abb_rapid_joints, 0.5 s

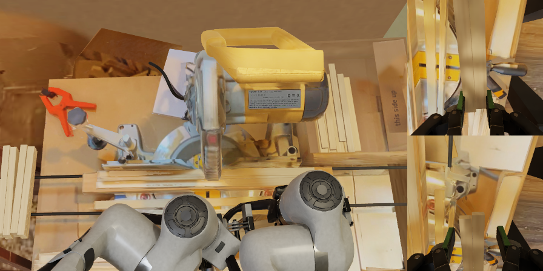R joints -7 -28 23 -162 18 134 84, 331 -216 164, -2 4 -100, -99 -14 1, 64. L joints -39 -7 -8 -145 -6 142 44, 314 -40 163, 1 -8 -100, -100 -9 -1, 33. Camera 182 -33 1290, 31 -2 -95, -6 -100 0
T_ROB_R: MoveAbsJ [-7.3,-28.2,23.2,-162.4,18.4,134.2,84.2], vmax, fine, tool0;
T_ROB_R: g_MoveTo 63.9;
T_ROB_L: MoveAbsJ [-38.7,-6.7,-8.1,-145.2,-5.8,142.2,44.5], vmax, fine, tool0;
T_ROB_L: g_MoveTo 33.1;

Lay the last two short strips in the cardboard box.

T_ROB_R: MoveAbsJ [-7.1,-28.7,23.4,-163.3,20.1,135.2,85.7], vmax, fine, tool0;
T_ROB_R: g_MoveTo 64.7;
T_ROB_L: MoveAbsJ [-38.7,-6.7,-8.1,-145.2,-6.1,142.2,44.7], vmax, fine, tool0;
T_ROB_L: g_MoveTo 0.4;
